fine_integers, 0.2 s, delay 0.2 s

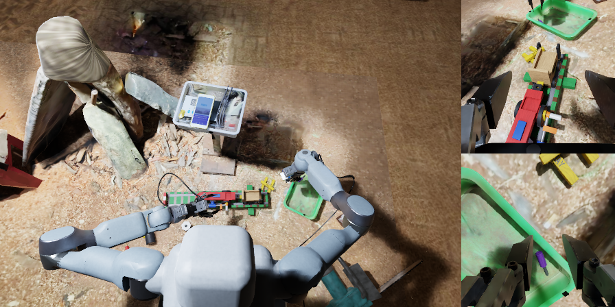R 497 -351 144, 3 2 -100, 90 43 4, 30. L 311 37 316, 37 -78 -51, -93 -34 -15, 69. Camera 25 -30 1568, 40 1 -92, 3 -100 0
49684,-35113,14410,16753,26398,586,2994,31051,3714,31634,18958,-14557,12168,6884

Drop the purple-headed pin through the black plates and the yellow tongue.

51756,-39371,12294,15227,26333,-367,2924,31037,3708,31629,18964,-14565,12153,6986
